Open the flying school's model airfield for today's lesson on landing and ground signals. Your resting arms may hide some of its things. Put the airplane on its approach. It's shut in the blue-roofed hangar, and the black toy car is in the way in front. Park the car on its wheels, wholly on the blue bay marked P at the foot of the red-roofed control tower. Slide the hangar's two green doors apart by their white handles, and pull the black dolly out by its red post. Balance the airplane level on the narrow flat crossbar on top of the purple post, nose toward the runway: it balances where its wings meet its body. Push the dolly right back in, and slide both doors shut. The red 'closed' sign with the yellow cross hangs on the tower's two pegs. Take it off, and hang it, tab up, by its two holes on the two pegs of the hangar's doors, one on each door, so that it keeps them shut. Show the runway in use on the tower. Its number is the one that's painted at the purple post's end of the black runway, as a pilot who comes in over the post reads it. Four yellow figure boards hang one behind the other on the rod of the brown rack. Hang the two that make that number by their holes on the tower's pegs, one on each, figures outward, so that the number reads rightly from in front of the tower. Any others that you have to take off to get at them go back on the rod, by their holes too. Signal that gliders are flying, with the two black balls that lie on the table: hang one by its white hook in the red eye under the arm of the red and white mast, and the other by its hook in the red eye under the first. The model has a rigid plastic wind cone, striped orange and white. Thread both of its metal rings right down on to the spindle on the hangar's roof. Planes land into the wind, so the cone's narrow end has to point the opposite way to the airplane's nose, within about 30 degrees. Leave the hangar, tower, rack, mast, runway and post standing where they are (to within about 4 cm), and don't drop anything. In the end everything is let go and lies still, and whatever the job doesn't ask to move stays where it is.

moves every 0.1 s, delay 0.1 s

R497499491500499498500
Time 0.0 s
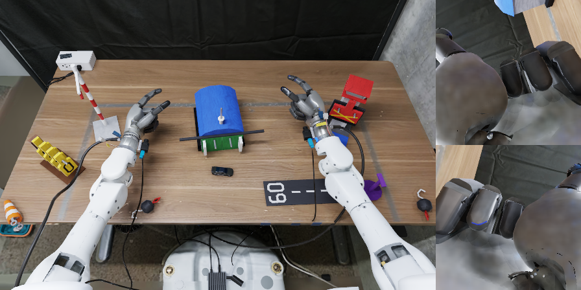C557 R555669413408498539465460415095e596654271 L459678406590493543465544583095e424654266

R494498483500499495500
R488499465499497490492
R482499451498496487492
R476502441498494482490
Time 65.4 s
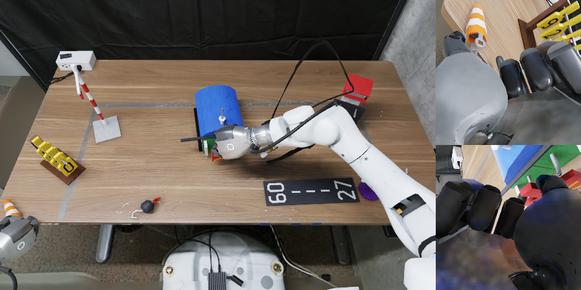C557 R508688373486559579599505514019e604638292 L355704312433535565573519565060e396608203

R500501504
R500501504
R499500504
R499501504
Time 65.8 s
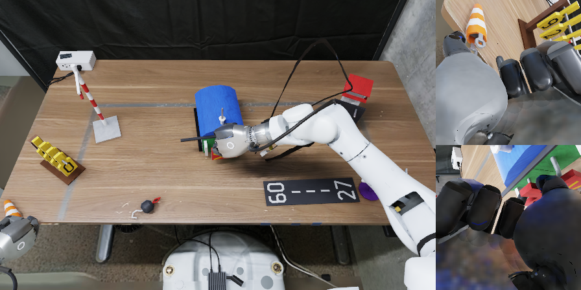C557 R508689374486559579599505514019e603637294 L355704312433535565573519565060e396608203

R499501506
R499501507
R499501506
R499501506502500500490
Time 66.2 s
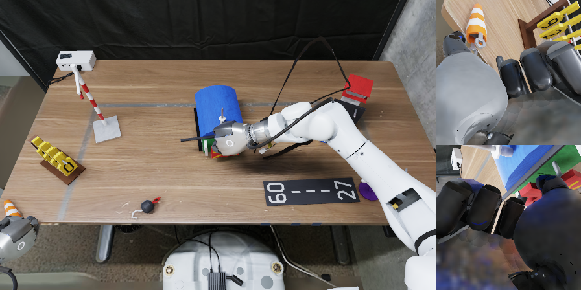C557 R507689376486559579599505514019e602637295 L355704312433535565573519565060e396608203

R499502507503500500490
R500502504
R500501503505500501490
R500501504509500501490
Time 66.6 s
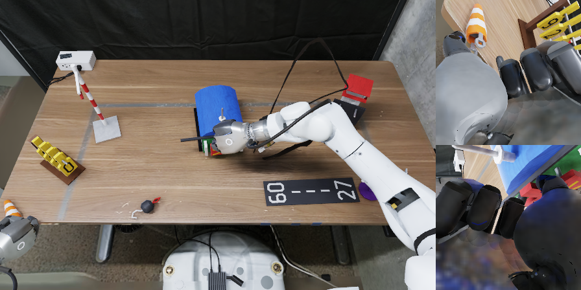C557 R507690379485555582599505514019e602638294 L355704312433535565573519565060e396608203

R499502503508500501490
R499502502506500501490
hold
R500502498
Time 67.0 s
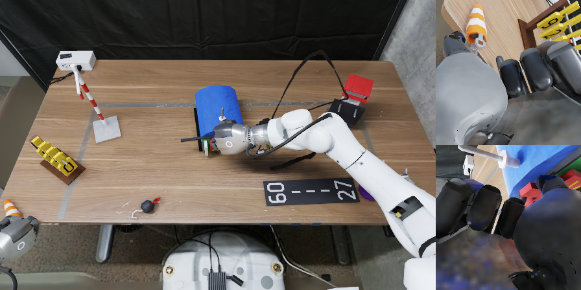C557 R507689381485547587599505515019e604639291 L355704312433535565573519565060e396608203

R500501498
hold
hold
hold
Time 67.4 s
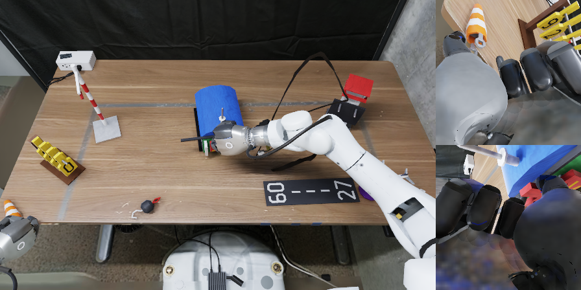C557 R507690380485547587599505515019e604639291 L355704312433535565573519565060e396608203

hold
R500500500500500500521 L496508505
R500500500500500500521 L492515509
R500500500500500500513 L487517516
L484515521
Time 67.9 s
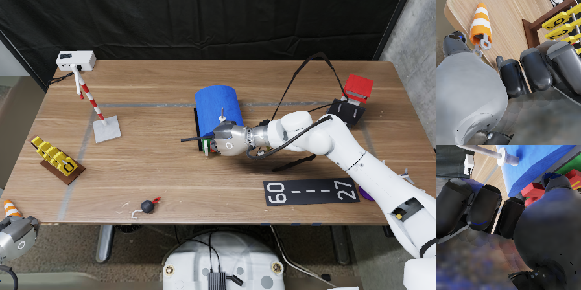C557 R507690380484547587599505515032e604639291 L353708313432535565573520565060e395611207

L485510521
L488506518
R501497494 L493503510501499499460
R502494489 L497503503500499499460
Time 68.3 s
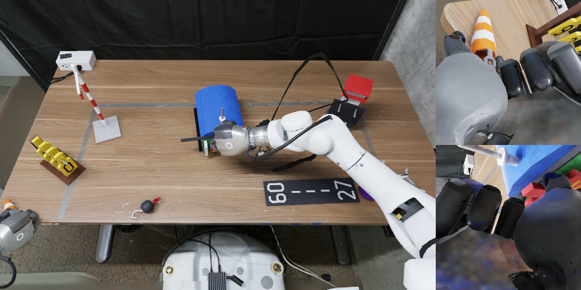C557 R507689380485547587599505515033e605639290 L347712320432535565573519566033e394616214

R503491481 L500501500500500500468
R504489477 L501501500500500500472
R503491480 L501501500500500500472
R503494486 L501501500500500500472
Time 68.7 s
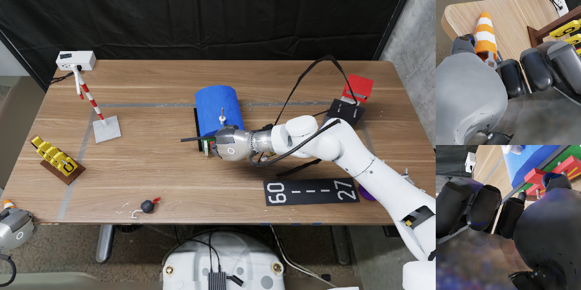C557 R508686373484547587599505515033e608639287 L347712320432535565573519566032e394617215

R502497493
R501499498
hold
hold
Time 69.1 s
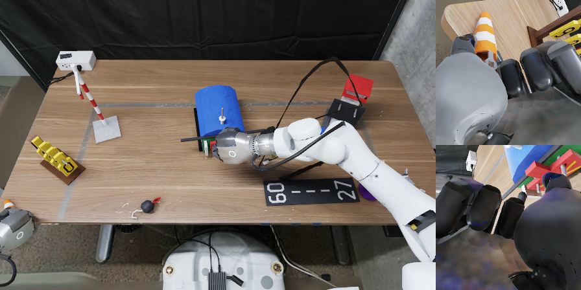C557 R508685370484547587599505515033e610639284 L347712320432535565573519566032e394616215

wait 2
R508498499498504500500 L500491499
R516496498497507501500 L500482499
R531491495495513504506 L504476500501502500490
R543489493492518505506 L510475501501505500490
R555487492490523505506 L527479499501512498490
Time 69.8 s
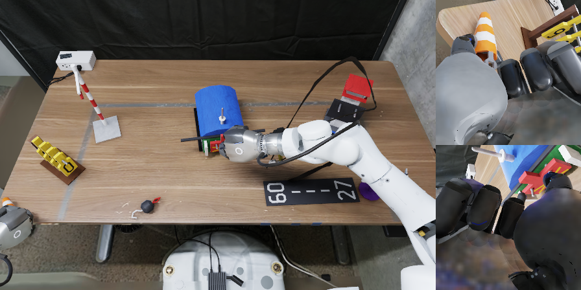C557 R519681369497554584599510497038e614639278 L350705320435535567575518563032e393612212

R561485491490526506500 L539482498502517497490
R565485491490527506500 L550484498502521497490
R566485490489527506500 L556483500503524498490
R565484491489527506505 L560487508503525499490e491485516
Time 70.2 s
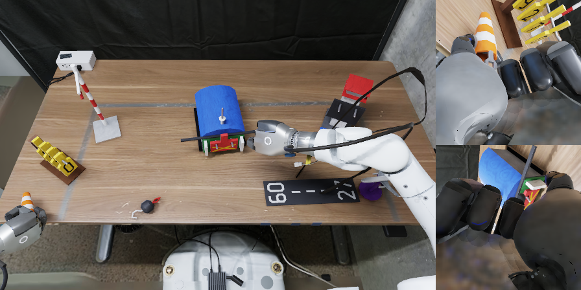C557 R543675366521567571590515460040e620638264 L370699320459536584591513539032e392608212

R565484491490527506505 L559491516502524499490e488485528
R565484491490527506506 L558500524500523500490
R565484490489527506500 L554506531500521502490
R564485490490528507500 L552506541500520503490
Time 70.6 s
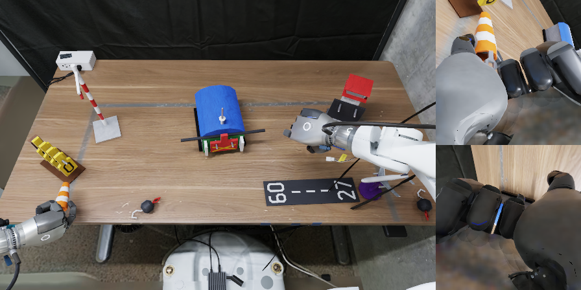C557 R565668363536578551571513431047e623635254 L390698327484535592598512513032e389605222

R565486490490528507500 L550506545501519503490
R564490487491528507500 L544505542501517503490
R564492487493529507500 L537505538501515503490
R563497483494530508500 L526505532502510502490e506530518
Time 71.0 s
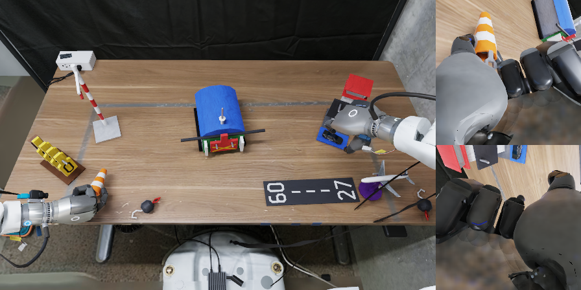C557 R590663359543587524537507408048e625634246 L409703341506536593598516488032e387607241

R562499481495530508500 L522505530502507501490
R560503478497530507506e497498470 L513508523503503500490
R558505478498530507506e498496469 L504511515
R557512474499530506500 L500512506
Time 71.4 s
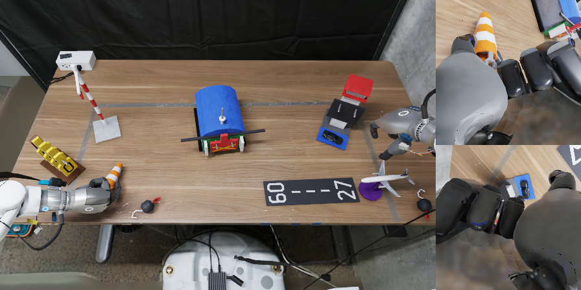C557 R618663352537593499490503401053e622636235 L415710348513535593596519479032e389618246

R557515472500531506500 L500507504
R554516472500531506500e489504475 L499501504e499498507
R553515473501530506500e493499479 L499499503e498494507
R552516473501529505500 L497499501
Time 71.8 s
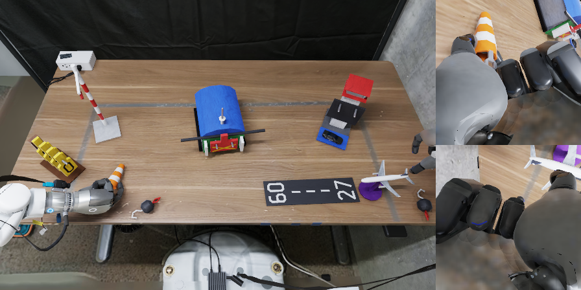C557 R638668344527595487453501412053e619638227 L416712349513534593596518480032e390621247

R552518472501530506500 L497499501
R543523478501525505500 L498499501
R535527484501520504500e498501496 L498499501
R520537491501512503500e498499495 L498499501
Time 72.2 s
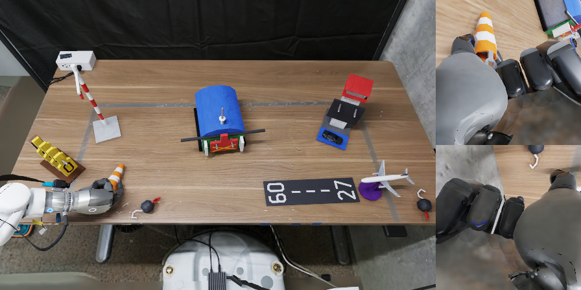C557 R657675335514597481424499435053e615641223 L416712349513535593596518479032e390620248

R512545492499506502500
R503550494498503502500 Le498495505
R501547497 Le498494506
R498535500
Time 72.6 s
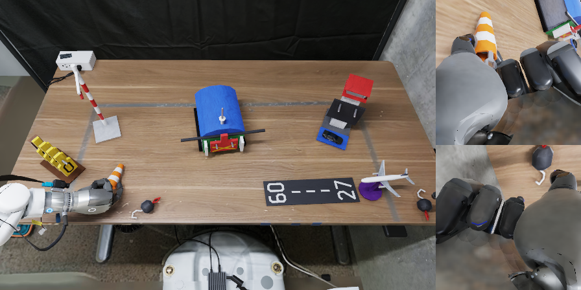C557 R663691333511597480418497442053e613642222 L415712349513535593596518480032e390619248

R498524500
R499511501
R499504500
hold
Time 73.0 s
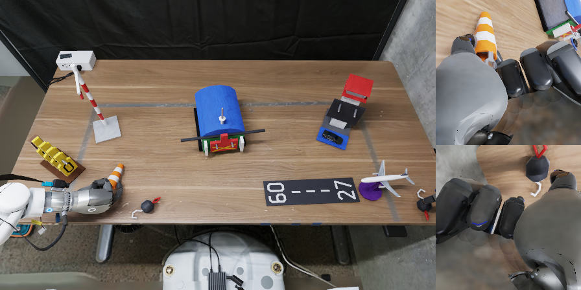C557 R662700332510597479418496443053e611644222 L415712349513535593596518480032e389619249

hold
hold
hold
R500509500 L500500500500500500528
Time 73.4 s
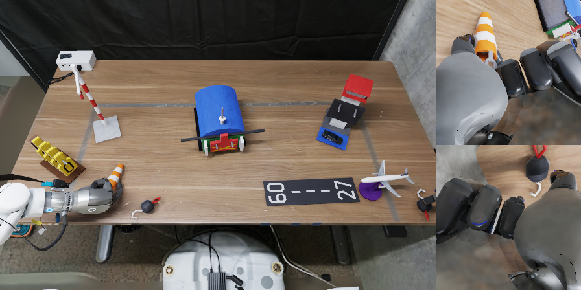C557 R662700332510597479418496443053e611644222 L415711349513535593596518480032e389618249

R500517499 L500500500500500500528
R500525496500499500500 L500500500500500500521
R501527495
R502523493
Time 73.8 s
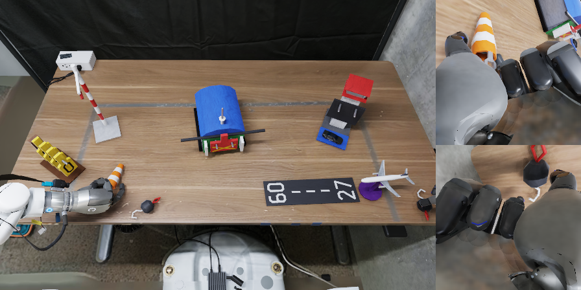C557 R662706332511597480419498442053e610645222 L415711349513534593596518480053e389618249

R501519493
R501510496499500501460
R500505498499500501460
R500501500500500500468
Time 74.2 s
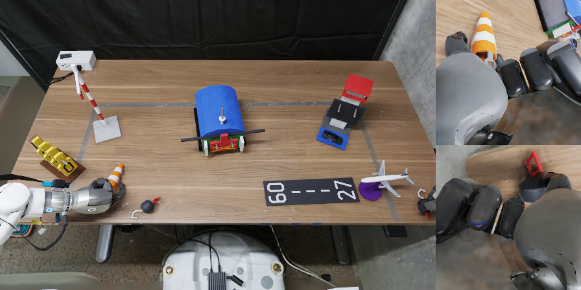C557 R663712331510597480419497442036e608646222 L415711349513534593596518480053e389618249

R500501499500501500468
R500501499500501500468
L499494493
L497489485
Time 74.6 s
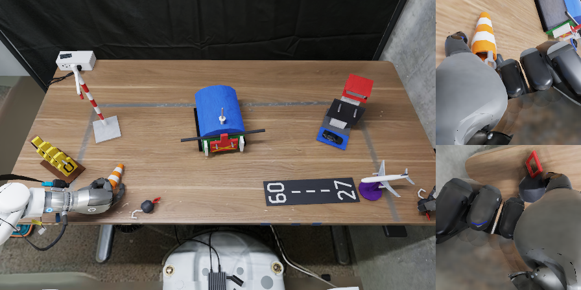C557 R663712331511597480419497442036e608646222 L415710349513534593596518480053e388615249

L496487477498498499500
L496487473495496498500
L498489478491489494500
L501492485487481491500
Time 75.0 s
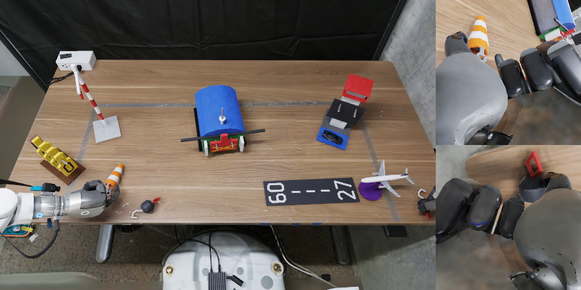C557 R663712331511597480418497442036e608646222 L414703344507537593598513487053e386606245

L502495490484475488500
L501493494483472486500e500501463
L501492495483471486500e501508462
L501489500486473487500
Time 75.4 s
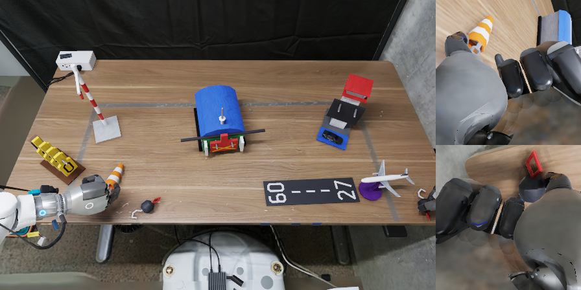C557 R663712331511597480418497442036e608646222 L414702342486554583599499517053e386603238

L502488505487476488500
L501490504487476488500
L501490503487476488500e504514485
L501490503487476488500e505517487
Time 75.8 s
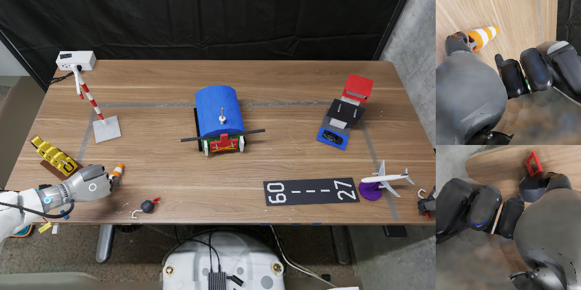C557 R663712331511597480418497442036e608646222 L414698343470572562584489553053e387605231

L502487508489475488500
L502487509490476489500
L502491506491475488500
L501493505492475488500
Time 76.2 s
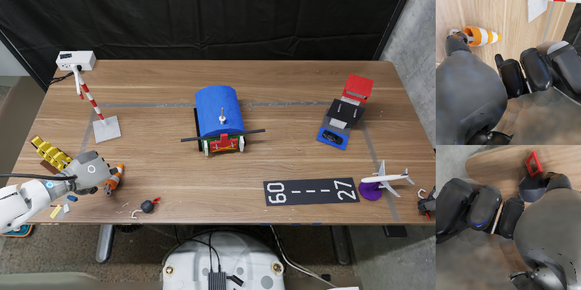C557 R663712331511597480418497442036e608646222 L414695345466588534553488584053e389611227

L501496504492474488500
L502496504493473489500
L503497504495473489500e510524490
L504499503496473488500
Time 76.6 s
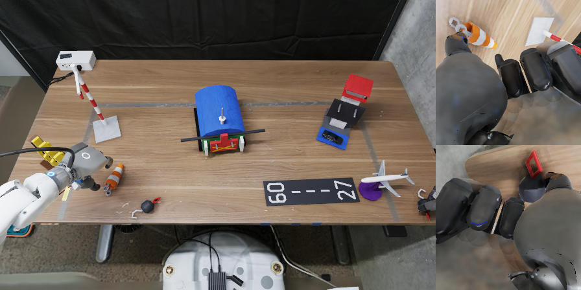C557 R663712331511597480418497442036e608646222 L413694346472595512515492599053e392617224

L504501504497472488500
L504501504498472489500
L506502503499472490500
L506503504499471490500
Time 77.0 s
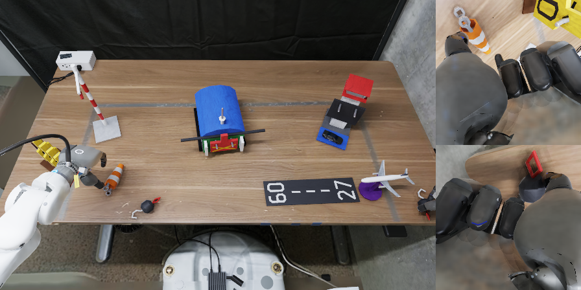C557 R663712331511597480418497442036e608646222 L413694347483598500478496598053e396627222

L507505504500471491500
L507505505502471492500
L508506504502471491500
L509507504502471491500
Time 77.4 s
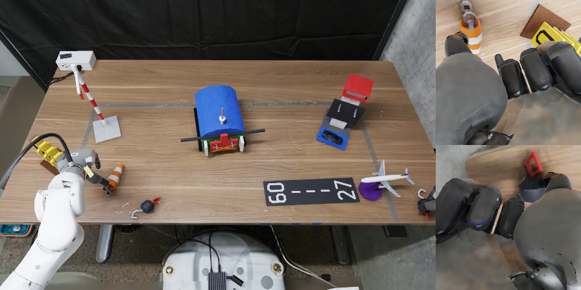C557 R663712331511597480418497442036e608646222 L412697347494600496439500579053e404639227

L508506506502471492500
L508507507502471492500
L508507508503472492500
L508507508502473492500e547530533
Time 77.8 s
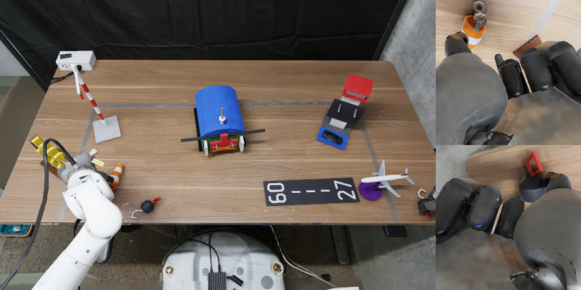C557 R663712331511597480418497442036e608646222 L412700347506600498412506547054e415651239

L506505506501479494500e550527521
L505506504501484495500
L501503502501492497500
Le511504501
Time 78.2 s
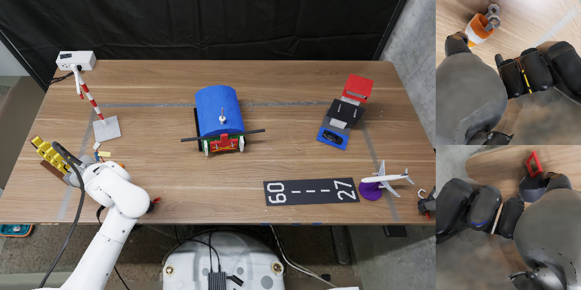C557 R663712331511597480418497442036e608646222 L414702349512599502403512522054e429659248

Le507503499
hold
hold
hold
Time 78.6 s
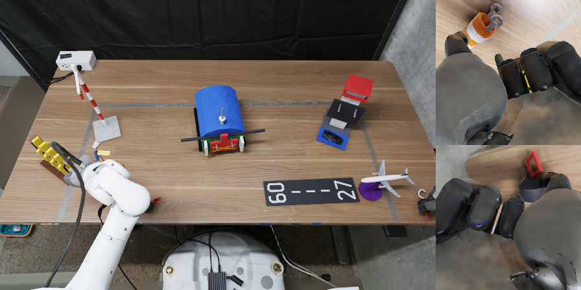C557 R663712331511597480418497442036e608646222 L414702349513599503403512521054e431660248

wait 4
R500490500 L502507502
R500481500 L504514503500502500500
R502466507501499499490 L507520502e518506494
R503458512 L504522502e526508492
R502456529501496499490 L505522498
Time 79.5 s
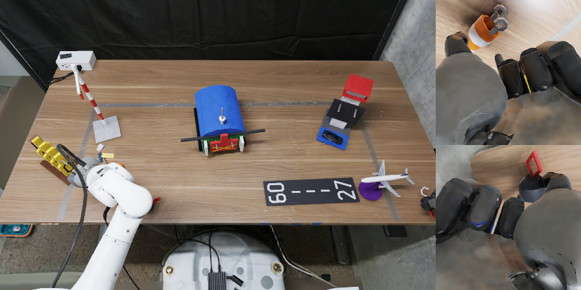C557 R662704331509597478418495442036e610644223 L415707351513599504403511523054e434661247

R502457544501494499490 L502517497
R498456554502492499490 L500508499499500501460e519504495
R492457556502492499490 L500503499499500500460e523505495
R477464551502489499490 L501502498500499499469
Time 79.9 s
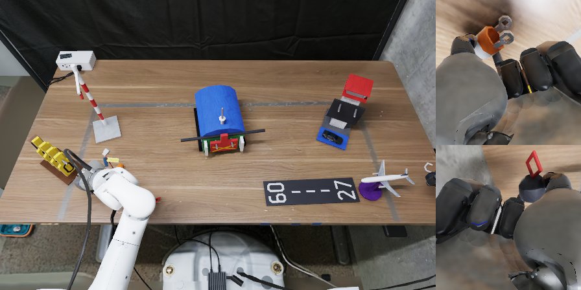C557 R660688348511597479424495435036e618641235 L416712351512599503403511523031e442663245

R465470547502487499490 L500502498500499499472
R450482536501485499490 L500502498500500500472
R441486531501484499490e508492513 L500502499499500500472e518502497
R435491526501484500490e507492512 L501502499e522502497
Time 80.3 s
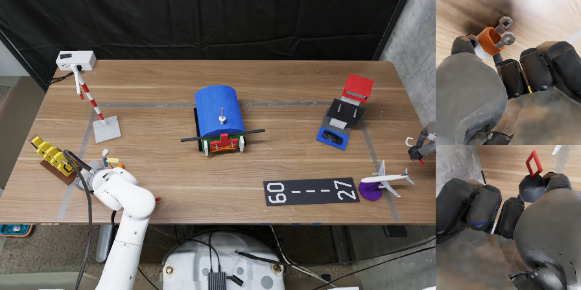C557 R645681361515597482435496424036e621639244 L416712351512599503403511523031e445664245

R436491525501484499490 L501502499
R435494522501483500490 L500502499
R433494520501483500490 L500502499
R433496515501484500490 L501502499e513501497
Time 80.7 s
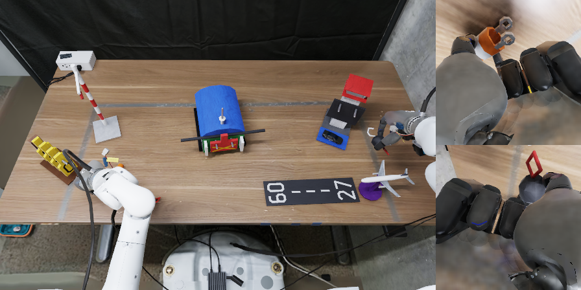C557 R620679369518597486453496412036e623637249 L416712351513599503403512523031e449664244

R432497511501484499490e503495516 L501502499e515501497
R432501505501483499490e503495513 L501502498
R432503501501484499490 L501502498
R431507494500484500490 L501502498
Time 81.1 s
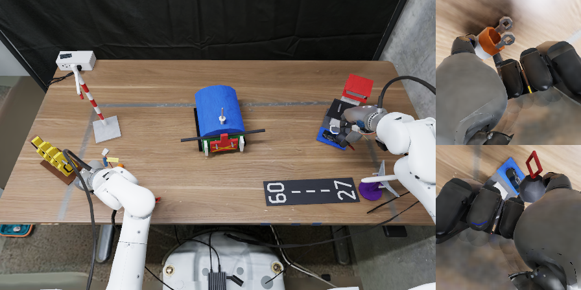C557 R593680371521597490473496404036e622637254 L416712351513599503403512523031e451664244

R431507491501485501490 L501502499
R433510487501485500490 L501502499
R433511484501485500490e493507508 L501502499
R433511483500485500490e492508510 L501502499
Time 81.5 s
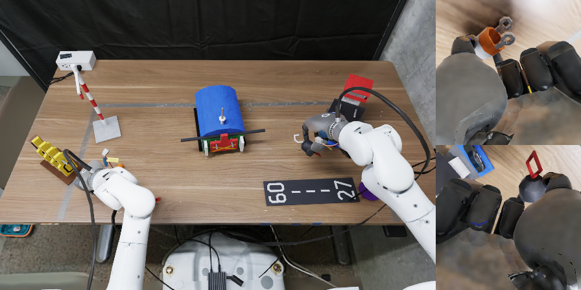C557 R564685365523597495496496400036e618641258 L416712351513599503403512523031e452664244

R434511483500486500490 L501502499e511500498
R433511484501485501490 L501502499e511500498
R432511483501485501490 L501502499
R434511483500486501490 L501502499
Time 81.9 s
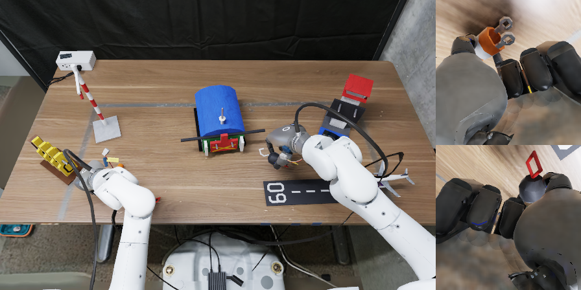C557 R539690357523597500514496401036e612646262 L416712351513599503403512523031e453664244

R433511482500485501490 L501502499
R435512483501485500490 L501502499
R435512483501486500490 L501502499
R442511485500488501490 L501502499
